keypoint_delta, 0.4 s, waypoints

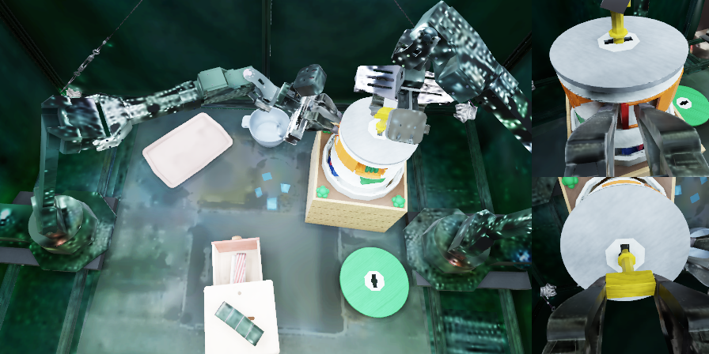R 222 555 374, 2 100 -1, -98 2 19, 42. L 153 640 399, 90 27 -33, -35 2 -94, 16. Camera 927, 0 91 41, 100 -1 0

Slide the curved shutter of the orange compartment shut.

R500500500458501508542499492 L504505501500502505497503496
